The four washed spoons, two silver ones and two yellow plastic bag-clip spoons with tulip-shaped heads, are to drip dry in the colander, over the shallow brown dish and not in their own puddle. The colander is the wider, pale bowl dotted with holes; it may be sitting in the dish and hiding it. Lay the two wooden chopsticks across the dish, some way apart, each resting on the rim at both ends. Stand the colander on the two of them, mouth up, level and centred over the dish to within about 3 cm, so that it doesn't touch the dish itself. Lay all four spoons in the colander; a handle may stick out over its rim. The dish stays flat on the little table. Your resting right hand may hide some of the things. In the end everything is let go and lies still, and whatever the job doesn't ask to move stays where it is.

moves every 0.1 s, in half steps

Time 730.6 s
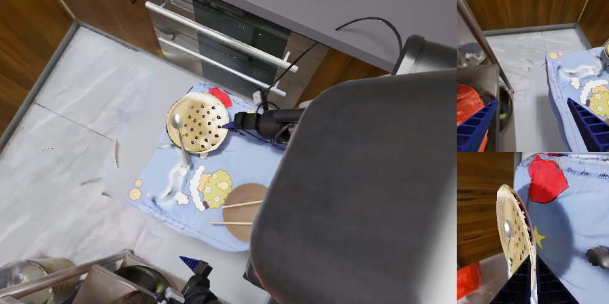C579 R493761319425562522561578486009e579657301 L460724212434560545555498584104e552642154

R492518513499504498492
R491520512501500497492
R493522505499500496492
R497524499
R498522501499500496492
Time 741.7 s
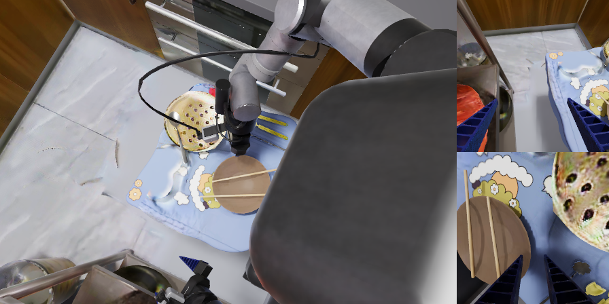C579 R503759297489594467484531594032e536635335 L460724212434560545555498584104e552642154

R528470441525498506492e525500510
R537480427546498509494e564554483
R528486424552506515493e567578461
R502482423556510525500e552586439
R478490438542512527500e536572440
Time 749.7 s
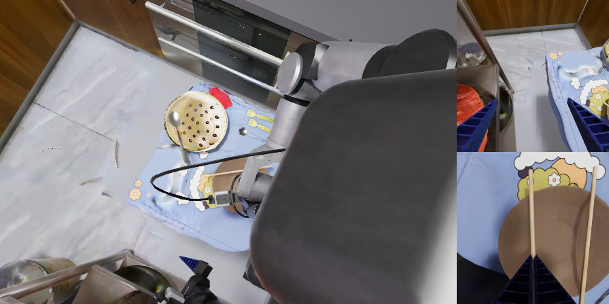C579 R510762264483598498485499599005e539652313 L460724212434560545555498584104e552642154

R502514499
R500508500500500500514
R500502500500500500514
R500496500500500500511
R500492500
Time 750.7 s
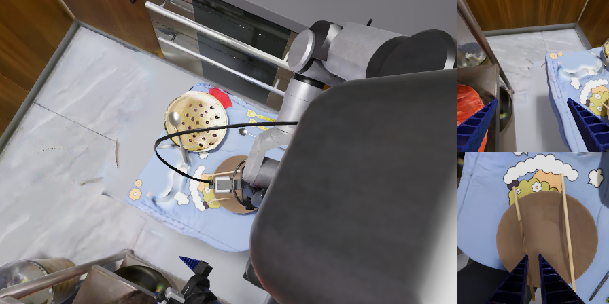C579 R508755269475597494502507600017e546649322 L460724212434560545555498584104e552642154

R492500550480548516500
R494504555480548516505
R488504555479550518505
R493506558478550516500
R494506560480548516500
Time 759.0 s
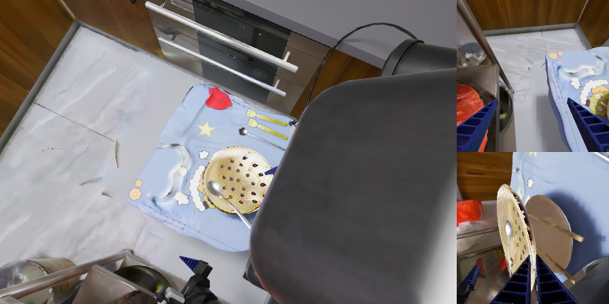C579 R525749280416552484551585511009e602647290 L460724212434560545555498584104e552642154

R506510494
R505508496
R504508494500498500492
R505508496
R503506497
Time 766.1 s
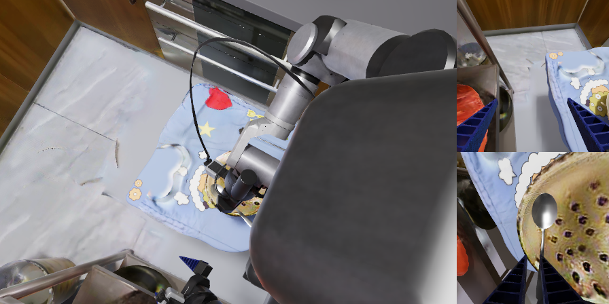C579 R498751257475594476567535566020e543648323 L460724212434560545555498584104e552642154

R504536511
R501522502502500499495
R502514499
R502508499500500500484
R503504501500500500485
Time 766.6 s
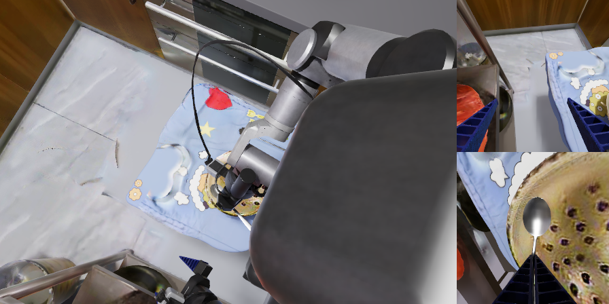C579 R498756257475594476567535565005e543649321 L460724212434560545555498584104e552642154

hold
hold
hold
R503496501
R503490501
R508476510505492496496
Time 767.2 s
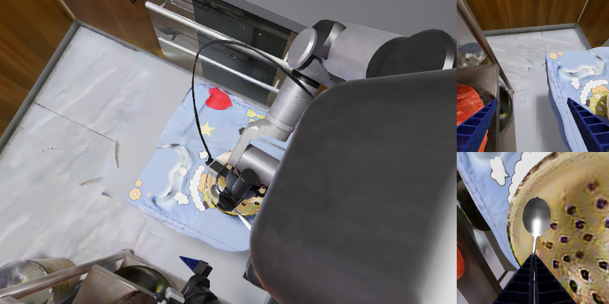C579 R499754258477594476567533566005e542649322 L460724212434560545555498584104e552642154

R511464519509486495496
R515470529519470489496
R523484534528458483496
R515490531530456483496
R517494528528456483496
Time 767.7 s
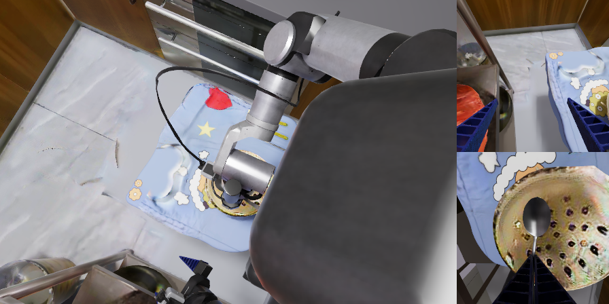C579 R505749265495600492545510589005e531643322 L460724212434560545555498584104e552642154

R509510524516474492496
R507524519506494498496
R506518511
R503506501
hold
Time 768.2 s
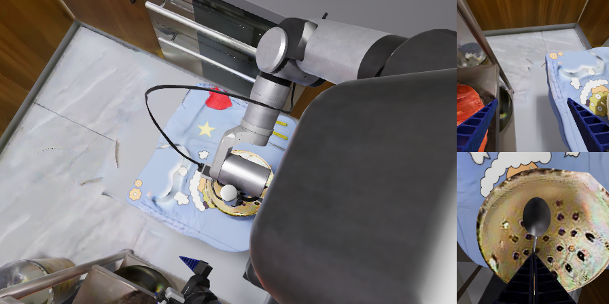C579 R506752268497600497539504592005e528643320 L460724212434560545555498584104e552642154

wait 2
R497508499
R497518499
R500518500
R501512502
R500506500500500500514
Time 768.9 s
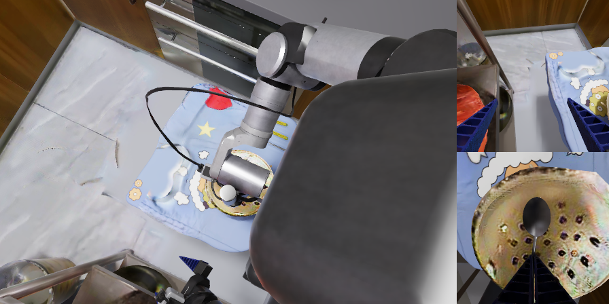C579 R506755268497600497539504592006e528644318 L460724212434560545555498584104e552642154

R499504498500500500513
R501498497500498500510
R500492500
R509476524
R517464553503502501500
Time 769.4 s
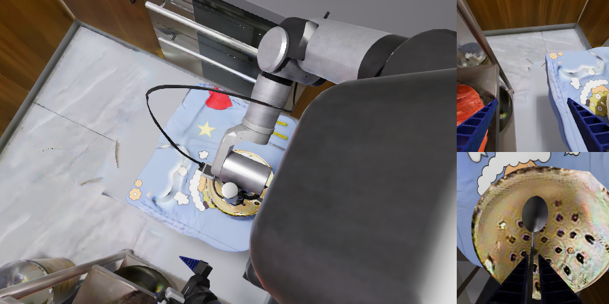C579 R507753271497600497539504592016e530642322 L460724212434560545555498584104e552642154

R529470592505502502500
R538482612506500504500
R546490628506502504500
R551488622505502502500
R546504615506502504505
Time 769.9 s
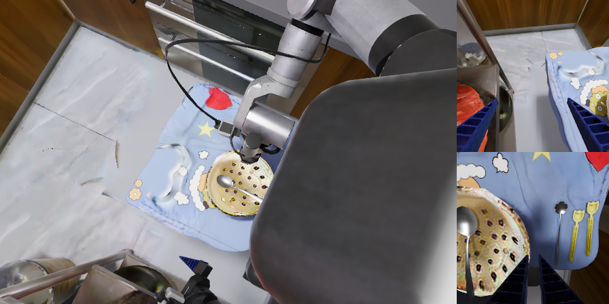C579 R517749301493600502540501592017e541632339 L460724212434560545555498584104e552642154

R541522602504500505505
R529558564
R514584533
R505580507e502554459
R505566509e505546462
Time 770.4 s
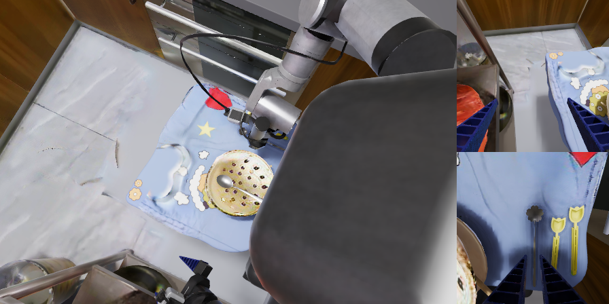C579 R522764312492600503539501592020e547636338 L460724212434560545555498584104e552642154

R501534504
R499510503
hold
hold
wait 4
R499512498500502500500
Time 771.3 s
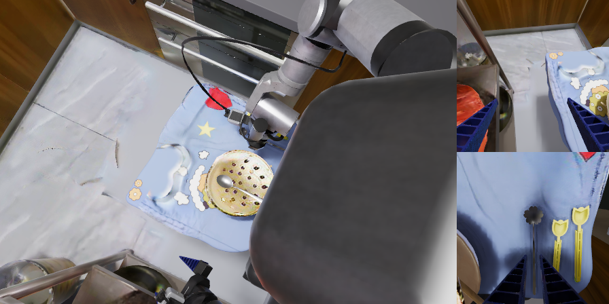C579 R522768312492600503540500592020e547639335 L460724212434560545555498584104e552642154

R499524498500504500500
R502526499
R503522503
R503512503501500497489
R505506502501500497489
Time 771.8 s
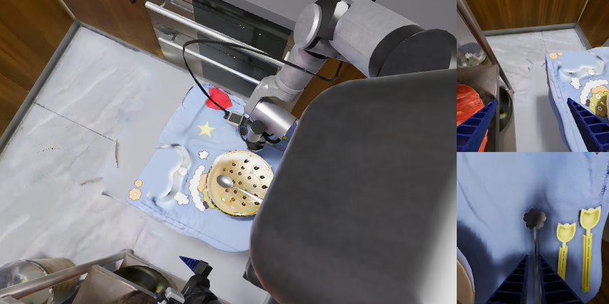C579 R521772312492600503542500591013e546642331 L460724212434560545555498584104e552642154

R503502501500500500492
hold
R503500501500500500492
R503500503502500499493
R503494503
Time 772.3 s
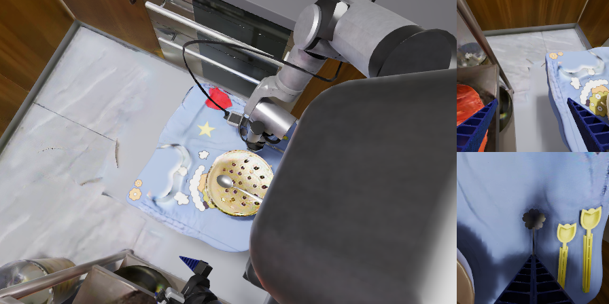C579 R521772311492600503541500591003e546642332 L460724212434560545555498584104e552642154

R503490501
R501462502
R499434504
R497404499
R496388489e526436554
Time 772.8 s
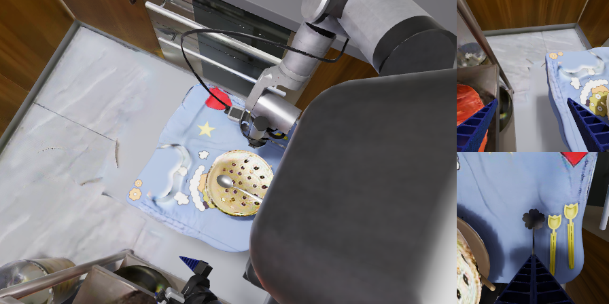C579 R522757312493600504542499591003e547635338 L460724212434560545555498584104e552642154

R478412446497498497498e495470521
R462444405493500492498
R451476375492498490498
R448498379494498489498
R457508394494500489498
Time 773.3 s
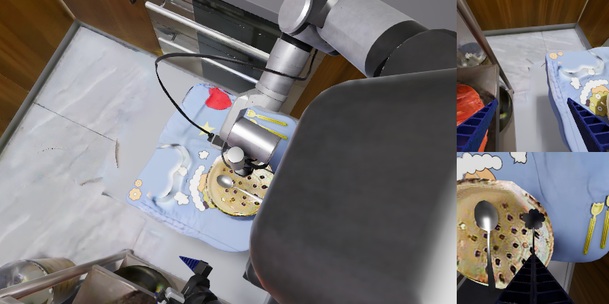C579 R512748286501600498541501591003e537637333 L460724212434560545555498584104e552642154

R464510424497500491498
R479520454500500494498
R487528475
R499520496
R502508499
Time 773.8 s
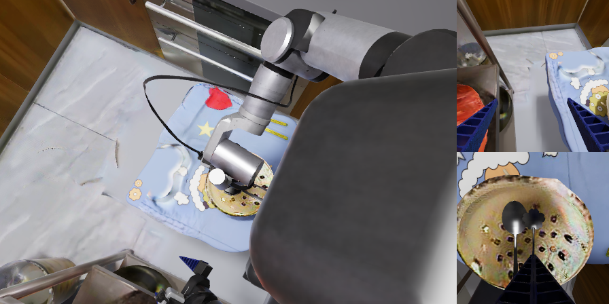C579 R508752276505600498541500591003e530642323 L460724212434560545555498584104e552642154

R501502504
hold
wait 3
R504510501
R505518502
R504518501
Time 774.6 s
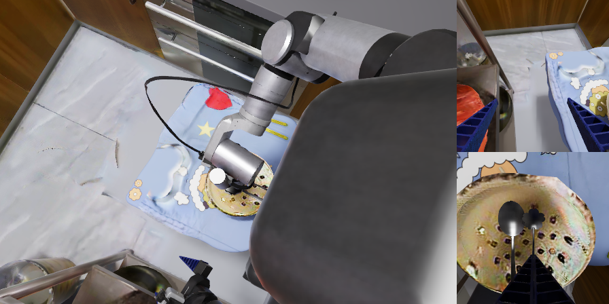C579 R509754277505600498541500591003e530643322 L460724212434560545555498584104e552642154

R501514502
R500508500500500500514
R500504500500500500514
R502498499500500500511
R502492499
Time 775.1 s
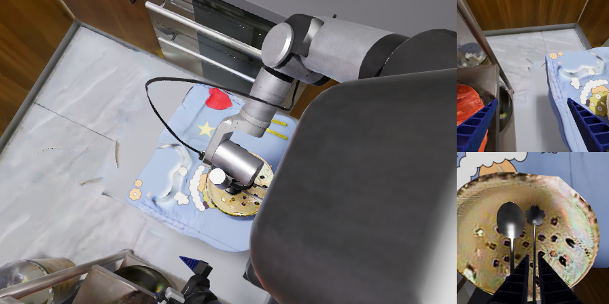C579 R509755276505600497541500591015e531643322 L460724212434560545555498584104e552642154

R501466502
R499442504
R515448537501500504500
R538468571503500508500
R557496599505500509505
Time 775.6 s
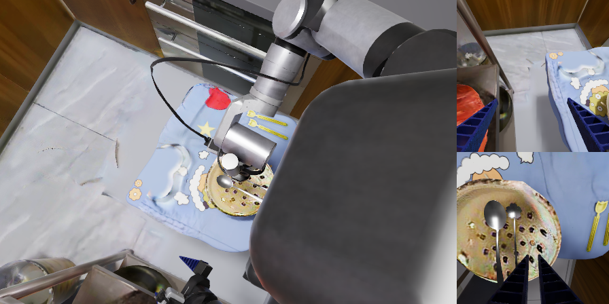C579 R513746287501600499542500591016e536636333 L460724212434560545555498584104e552642154

R562514595503498508505
R564522600505500507505
R560520602505500507500
R560526595503500508505
R554534591505500509500
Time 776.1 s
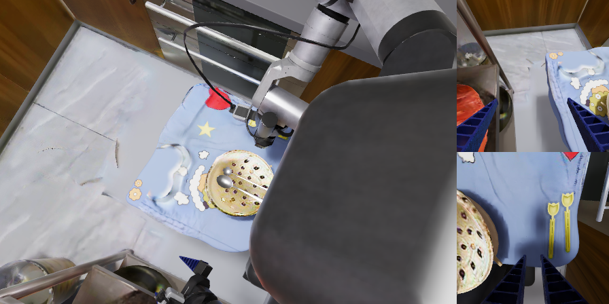C579 R527752312493600502541501591023e552630343 L460724212434560545555498584104e552642154

R542556563
R525572534
R507568514
R505556509
R503530503
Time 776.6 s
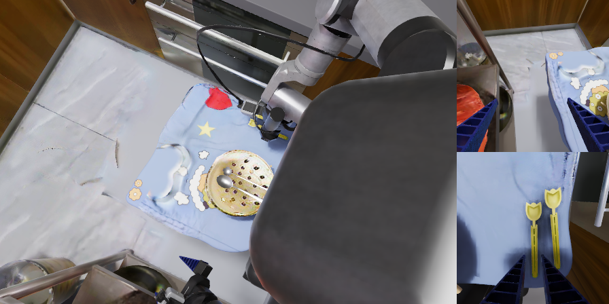C579 R531766318492600504541500591024e555636339 L460724212434560545555498584104e552642154

R503510503
hold
hold
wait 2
R499514498
R499526496
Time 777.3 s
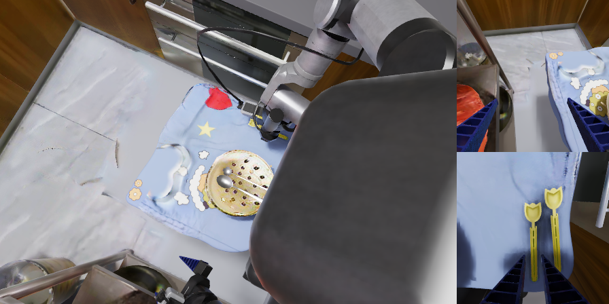C579 R531769318492600504541500591024e554638338 L460724212434560545555498584104e552642154

R502526499
R503522503
R503512501500502500492
R502506499500502500492
R501502502500500500492
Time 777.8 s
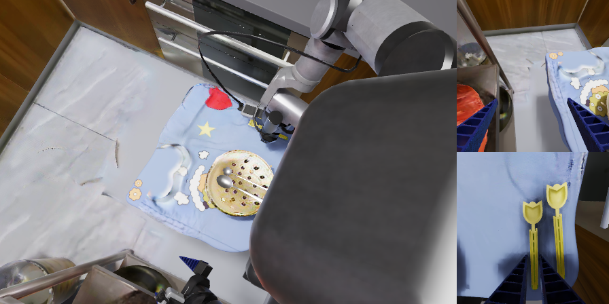C579 R532773318492600504541500591017e553640335 L460724212434560545555498584104e552642154

hold
R500500500500500500484
R500500500500500500486
R500494500500500500492
R500490500500500500492
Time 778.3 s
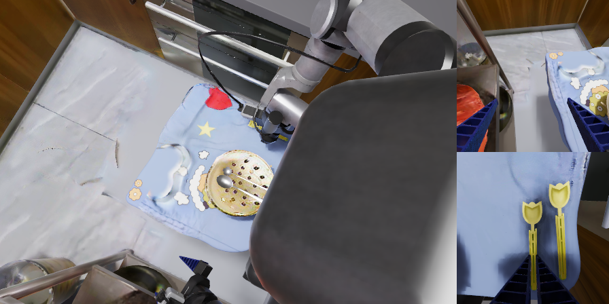C579 R532772318492600503541501591009e553639336 L460724212434560545555498584104e552642154

R499462504500500500492
R498436505
R490414491
R485400476
R463420439497500499492
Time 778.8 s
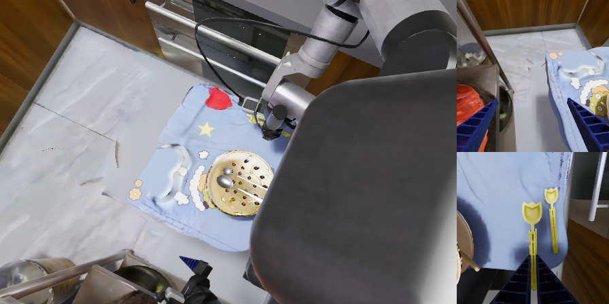C579 R531754315493600504542499591009e555630343 L460724212434560545555498584104e552642154

R448444408497500497492
R437462385494498496492
R438472388
R438482393499500496492e442546446
R444490399498500494492
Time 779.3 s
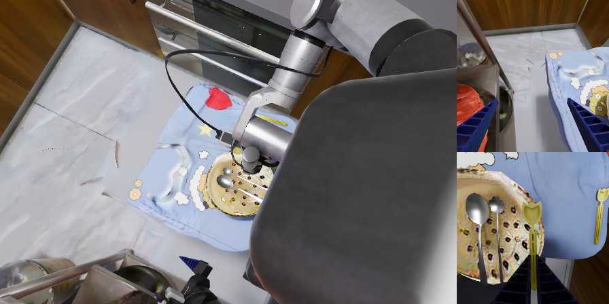C579 R517746288498600501541500591009e542637335 L460724212434560545555498584104e552642154

R461518440
R482544479
R499534503
R501512502
hold
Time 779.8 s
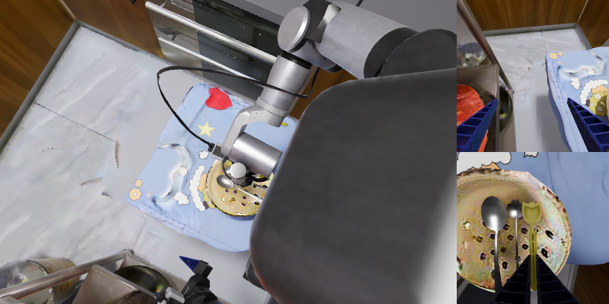C579 R513752283499600501541500591010e538642328 L460724212434560545555498584104e552642154

hold
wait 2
R500508500
R500516500
R501516502
R501514502
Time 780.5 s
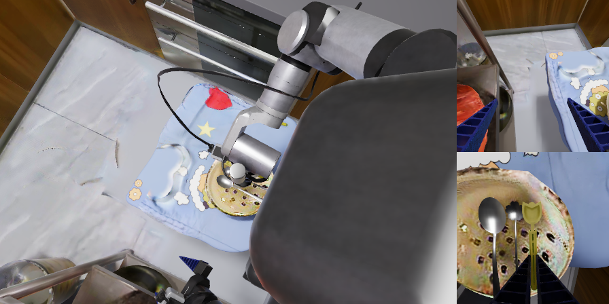C579 R513754282499600501541500591010e538643327 L460724212434560545555498584104e552642154

R500508500500502500515
R502504499500502500515
R500496500500500500512
R500492500
R505468515
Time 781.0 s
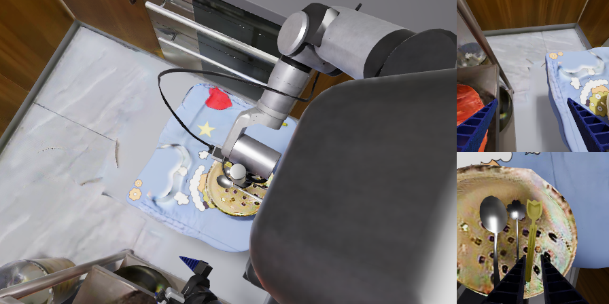C579 R513753282499600500541500591023e539642328 L460724212434560545555498584104e552642154

R510446533
R525464574501496504500
R539494607502490506500
R555512629503490503500
R553514623501492504500
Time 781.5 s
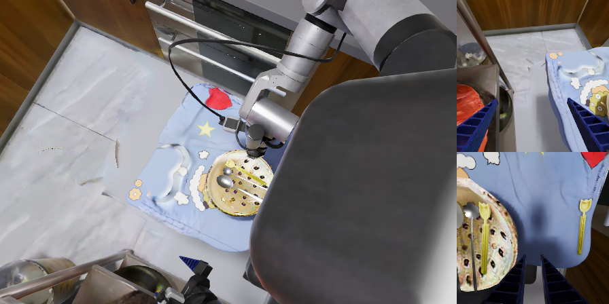C579 R521749305495600501535501594023e548632341 L460724212434560545555498584104e552642154

R554518627504492505500
R553520628504492505500
R540546592503494501500
R527570563
R513572523
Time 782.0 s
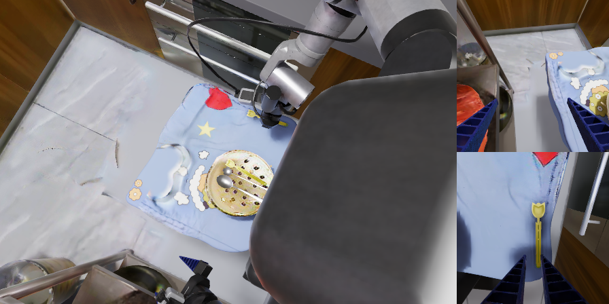C579 R530761327492600502530501595023e555629344 L460724212434560545555498584104e552642154

R508566516
R503538503
R504510505e508510493
R501500504
hold
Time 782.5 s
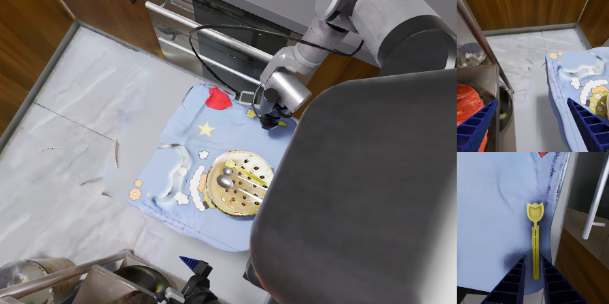C579 R531767328492600502530501595023e554635340 L460724212434560545555498584104e552642154

R503498503
R501498504
R501498504
R501500504
R501500504
R501500504
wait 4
R501512502
R501524504
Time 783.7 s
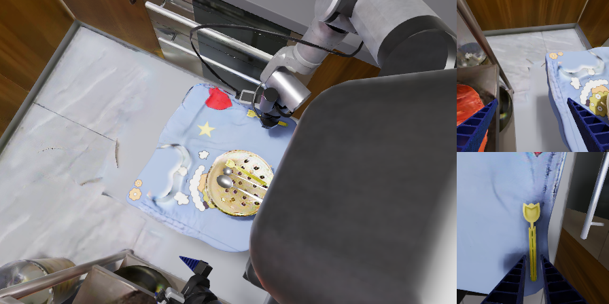C579 R531769329492600502530500595023e554635340 L460724212434560545555498584104e552642154

R502526499
R502522499
R501512497501500502494
R501504497501500502494
R499502498500500500493
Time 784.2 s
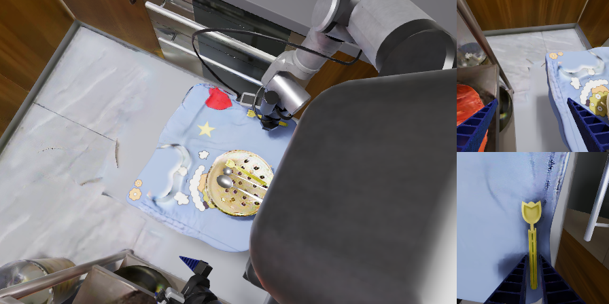C579 R531772329492600503531500595018e553638337 L460724212434560545555498584104e552642154

hold
R497500499500500500484
R499500496500500500485
R499496496500500500492
R499490496498498501492
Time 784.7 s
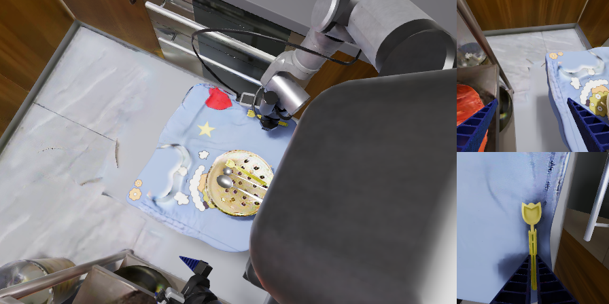C579 R531772328492600503531500595009e554637338 L460724212434560545555498584104e552642154

R500460500498498501492
R499434503
R488412483
R481398464
R464422424497500499492
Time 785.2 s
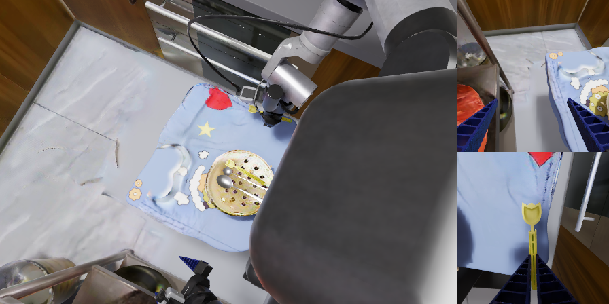C579 R530753325493600503531499595009e557627345 L460724212434560545555498584104e552642154

R452454392496500495492
R442472370494498496492
R444478376496498495492
R446480373495498493492
R445480377498498494492
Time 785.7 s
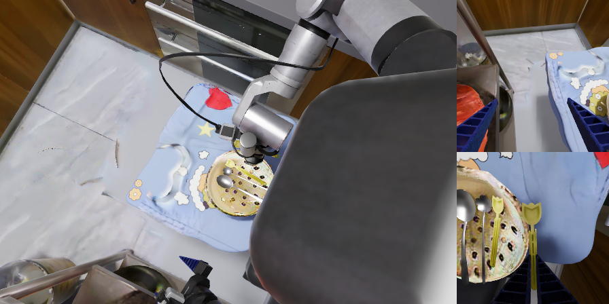C579 R518746294500600500531500595009e543635337 L460724212434560545555498584104e552642154

R444482380498498494492
R448482379498500494492
R447488387498500494492e443538419
R451494394498498494492e450534414
R468522435
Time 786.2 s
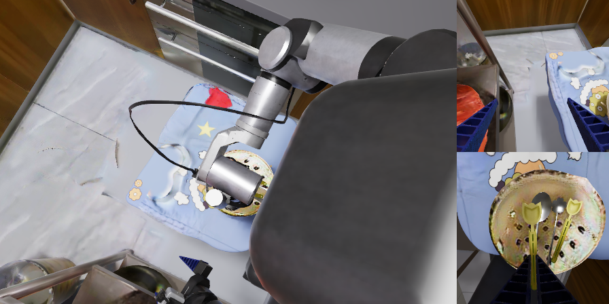C579 R506744265505600498530500595009e528644318 L460724212434560545555498584104e552642154

R486548473
R499536498
R501512497
hold
hold
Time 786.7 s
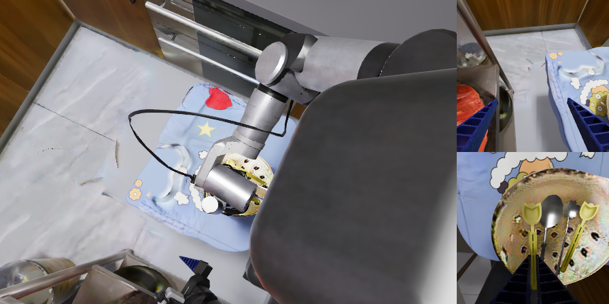C579 R505750264506600499530500595010e528647313 L460724212434560545555498584104e552642154

hold
hold
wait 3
R491506499502522506492
R482512498504542511492
R488514496503532509492
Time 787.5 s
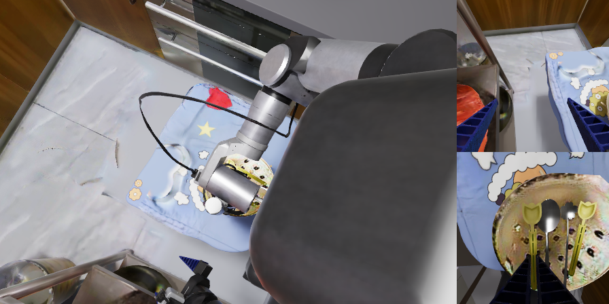C579 R502751264500600500546500589010e530648312 L460724212434560545555498584104e552642154

R494514496501516504492
R497512499501508502492
R498508501
R502504499500502500514
R502502499500500500513
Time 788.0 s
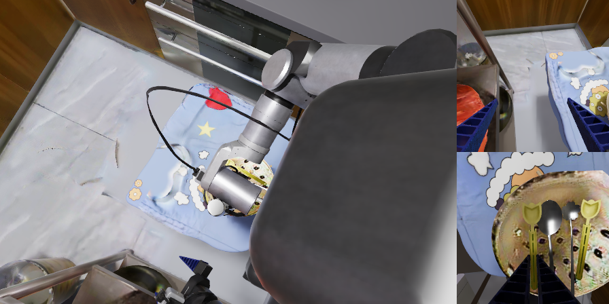C579 R502753263498600501551500586016e531650311 L460724212434560545555498584104e552642154

R500498500500500500510
R500494500
R501462502
R499434504
R508424533499498504512
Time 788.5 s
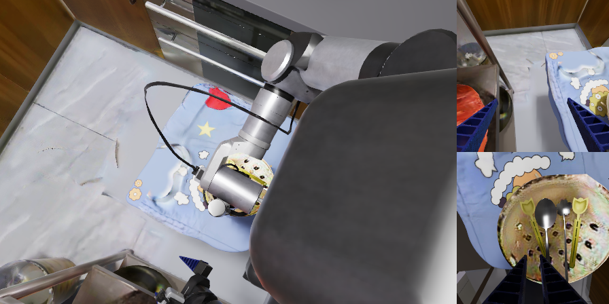C579 R502745264498600501550500586023e532647316 L460724212434560545555498584104e552642154

R522426562499496509512
R535444590500496513522
R537458591499496515517
R544468597500496513524
R545468596500496513516
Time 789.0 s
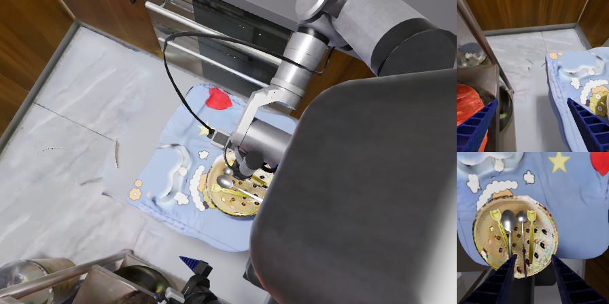C579 R510733288486599501547506588057e546634338 L460724212434560545555498584104e552642154

R542470593500496513522
R543470589500496513515
R529478562501496508513
R522488537501498504506
R507494514
